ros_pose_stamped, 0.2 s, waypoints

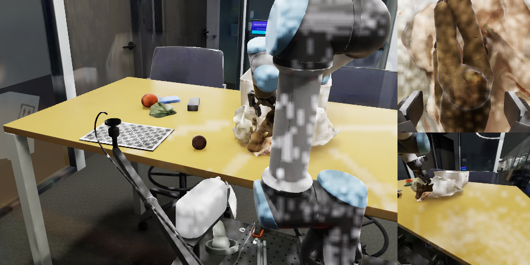R 481 116 113, 31 -21 -93, -58 -82 0, 73. Camera -762 300 568, 92 5 -39, 6 -100 0
pose: {position: {x: 0.4807, y: 0.1157, z: 0.1133}, orientation: {x: 0.936, y: -0.298, z: 0.181, w: 0.056}}
gripper: {position: 0.0730}

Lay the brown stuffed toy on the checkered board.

pose: {position: {x: 0.4883, y: 0.1087, z: 0.0888}, orientation: {x: 0.935, y: -0.298, z: 0.181, w: 0.055}}
